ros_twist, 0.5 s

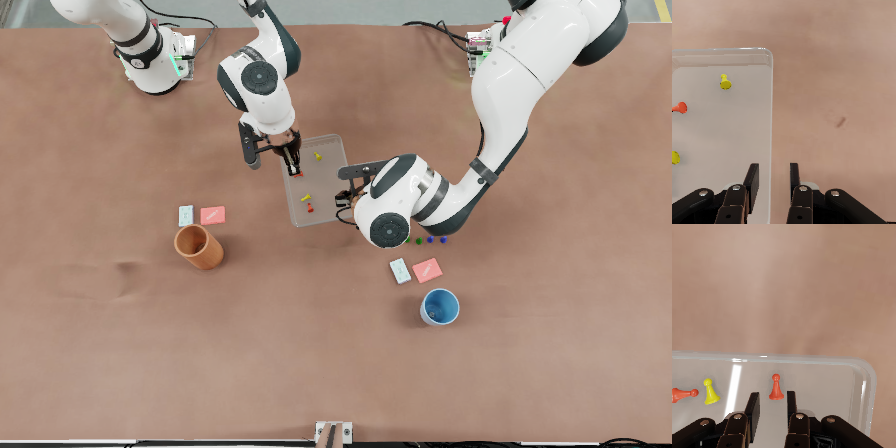R 340 -95 57, 0 6 -100, -97 -25 -2, 27. L 416 71 71, -60 -12 -79, -18 98 -1, 29. Camera 866 32 1037, -35 -2 -94, 0 100 -2

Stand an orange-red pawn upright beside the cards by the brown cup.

right_twist: {linear: {x: 0.001, y: -0.001, z: 0.001}, angular: {x: 0.00, y: 0.00, z: 0.01}}
right_gripper: {position: 0.026}
left_twist: {linear: {x: 0.001, y: 0.000, z: -0.006}, angular: {x: 0.00, y: 0.00, z: 0.00}}
left_gripper: {position: 0.030}
